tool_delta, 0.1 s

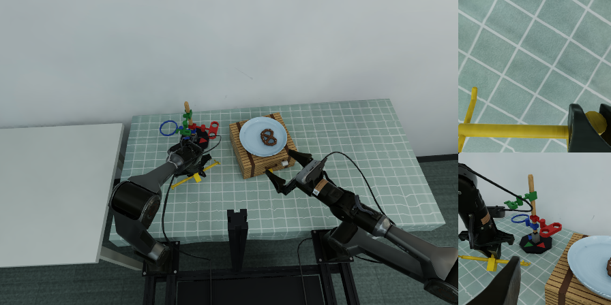R 140 717 370, -69 13 71, 72 8 69, 100. L -158 904 438, -11 98 19, 86 0 51, 16. Camera 981, -2 87 50, 100 2 0

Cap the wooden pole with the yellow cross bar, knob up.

R500500500 L524490437492512517484
